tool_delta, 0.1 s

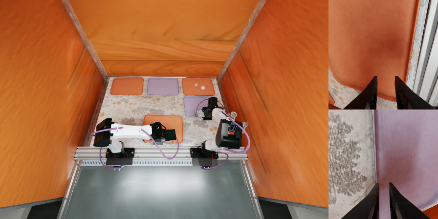R 340 900 474, 0 93 36, -3 -36 93, 14. L -29 825 267, -2 94 33, -3 33 -94, 22. Camera 944, 1 86 50, 100 -2 0

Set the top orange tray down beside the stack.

R499499487503499501499 L509490500505502499500
